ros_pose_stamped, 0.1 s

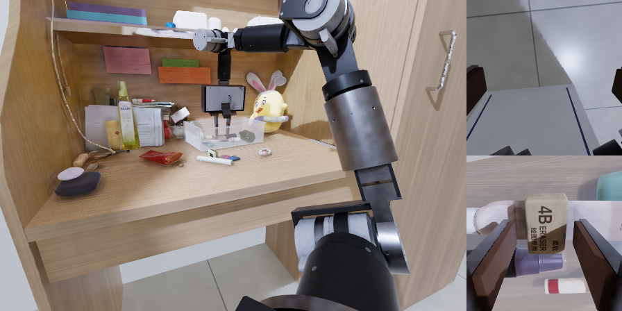R 513 -711 50, 12 -10 -99, 64 77 1, 34. L 328 266 -100, 0 6 -100, -71 70 4, 74. Base. Head -62 17. Camera 92 -40 215, 46 -83 -31, -87 -49 -1
right_pose: {position: {x: 0.5130, y: -0.7109, z: 0.0501}, orientation: {x: 0.339, y: 0.938, z: -0.024, w: 0.075}}
right_gripper: {position: 0.0342}
left_pose: {position: {x: 0.3275, y: 0.2657, z: -0.0998}, orientation: {x: -0.385, y: 0.923, z: 0.025, w: 0.013}}
left_gripper: {position: 0.0740}
base: {forward: 0.0000, left: 0.0000, turn_left: 0.000}
head: {pan: -1.081, tilt: 0.299}

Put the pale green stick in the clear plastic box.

right_pose: {position: {x: 0.5125, y: -0.7112, z: 0.0609}, orientation: {x: 0.336, y: 0.938, z: -0.024, w: 0.075}}
right_gripper: {position: 0.0324}
left_pose: {position: {x: 0.3276, y: 0.2658, z: -0.0998}, orientation: {x: -0.385, y: 0.923, z: 0.024, w: 0.013}}
head: {pan: -1.078, tilt: 0.299}
